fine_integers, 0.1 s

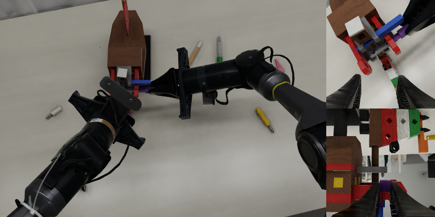R 394 -7 138, 11 89 -43, -99 12 -1, 11. L 341 82 189, 61 -18 -77, -61 -73 -32, 39. Camera 76 18 904, 33 -4 -94, -13 -99 0
39399,-740,13782,-14262,15966,8862,1124,34059,8206,18939,-26524,11280,-10343,3923

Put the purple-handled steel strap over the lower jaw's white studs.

39612,-213,13579,-14168,16029,8892,0,34063,8206,18942,-26520,11282,-10345,3998
